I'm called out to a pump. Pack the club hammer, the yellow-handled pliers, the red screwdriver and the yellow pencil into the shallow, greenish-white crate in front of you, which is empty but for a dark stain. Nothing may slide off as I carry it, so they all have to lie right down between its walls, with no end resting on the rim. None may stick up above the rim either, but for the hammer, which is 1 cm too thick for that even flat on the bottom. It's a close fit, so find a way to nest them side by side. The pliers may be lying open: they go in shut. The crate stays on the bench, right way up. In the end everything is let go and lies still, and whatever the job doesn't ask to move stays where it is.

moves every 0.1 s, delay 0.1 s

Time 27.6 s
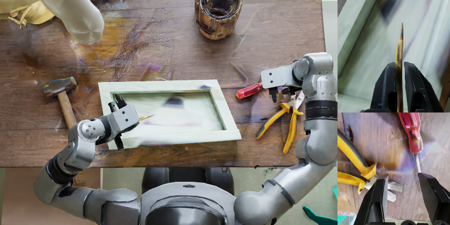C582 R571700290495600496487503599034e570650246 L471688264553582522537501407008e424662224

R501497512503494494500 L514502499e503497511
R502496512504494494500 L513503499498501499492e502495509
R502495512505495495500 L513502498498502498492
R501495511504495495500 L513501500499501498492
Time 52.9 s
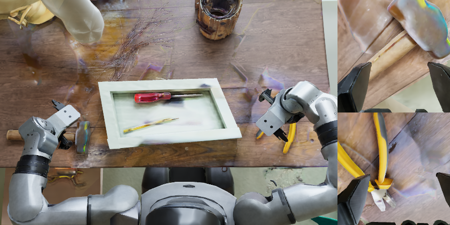C582 R564696272496600497427499569077e577635233 L413701253495600493574499432062e425639217

R513505496499495501500e502508500 L511499500495477504500
R508504497499496501500e502507499 L507499499497484502500
R507501499500496501500 L504498499497486503500
R507500500500496501500 L505498500497485503500
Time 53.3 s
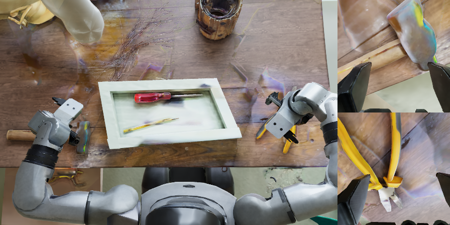C582 R568697271496600496424499565077e577636233 L417701253494599486586498449062e424644222

R508502498499496501500 L506499501497485503500
R507503498499496501500 L505499500497486502500
R507503498499496501500 L504499500497487502500
R507504498499497501500 L504500500497487502500
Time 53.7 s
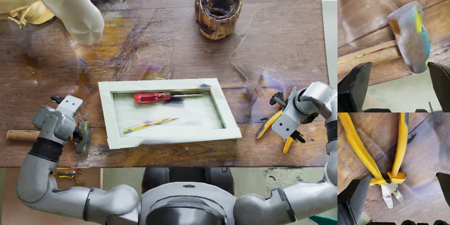C582 R572698271496600495421500562077e577637234 L419701254495598483593499464062e424646226

R506503498499497502500 L503501498497489502500
R505503498499497502500 L503501498497490501500
R504503498499497501500 L505501498497491500500
R504503498 L507503496495491499500
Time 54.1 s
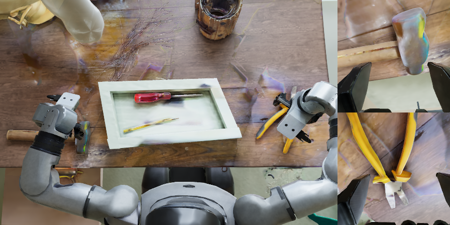C582 R574698270496600494419500559077e576638235 L419699257494598483597502474062e426645229

R504503498499498501500 L507506491493491499500
R504503497 L505507490493491499500
R503502498499498501500 L505505492494492499500
R503503498499498501500 L505504495495493499500
